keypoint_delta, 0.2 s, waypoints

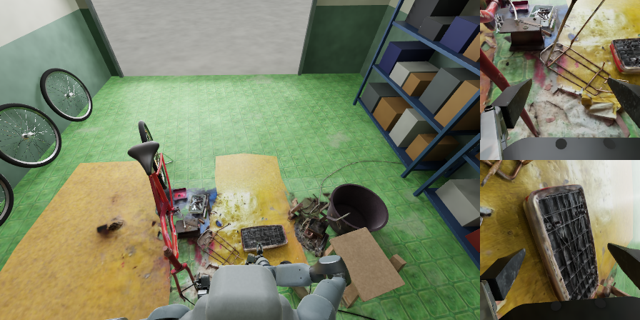R 95 1429 496, -14 68 72, 11 -71 69, 100. L -191 1282 318, -8 57 81, 100 0 10, 90. Camera 1548, -1 74 67, 100 1 0

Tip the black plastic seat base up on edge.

R566524501538493533496460510 L500501500505499501496499500
